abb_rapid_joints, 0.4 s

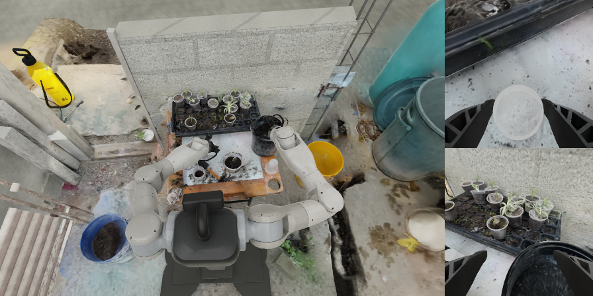R joints -54 -22 53 -96 67 33 6, 569 -290 269, 77 35 -54, 41 -91 1, 82. L joints 26 -77 1 -59 -88 34 22, 579 -30 54, 49 -29 -82, -50 -87 0, 56. Camera -151 -49 1328, 49 -3 -87, -8 -100 -1
T_ROB_R: MoveAbsJ [-54.2,-22.3,52.6,-95.8,67.2,32.8,6.1], vmax, fine, tool0;
T_ROB_R: g_MoveTo 81.9;
T_ROB_L: MoveAbsJ [26.0,-76.9,0.5,-58.6,-88.4,33.6,22.1], vmax, fine, tool0;
T_ROB_L: g_MoveTo 56.2;

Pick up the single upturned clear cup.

T_ROB_R: g_MoveTo 82.3;
T_ROB_L: MoveAbsJ [22.9,-69.2,-0.8,-71.6,-87.0,33.3,21.0], vmax, fine, tool0;
T_ROB_L: g_MoveTo 53.3;
